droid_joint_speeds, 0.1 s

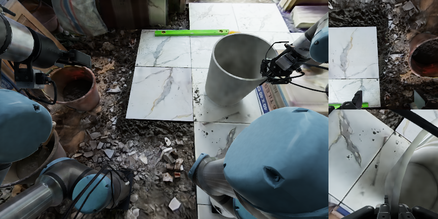R joints 54 -91 102 -95 -82 18, 461 -382 261, 0 17 -99, 81 58 10, 7. L joints 72 -127 113 -104 -82 -16, 374 317 431, 49 -1 -87, 0 100 -1, 87. Camera 68 9 770, 43 5 -90, 6 -100 -2

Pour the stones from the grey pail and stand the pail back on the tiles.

[-0.01, 0.03, 0.11, -0.15, 0.01, -0.01, 1.00, 0.00, 0.00, 0.00, 0.00, 0.00, 0.00, 0.01]
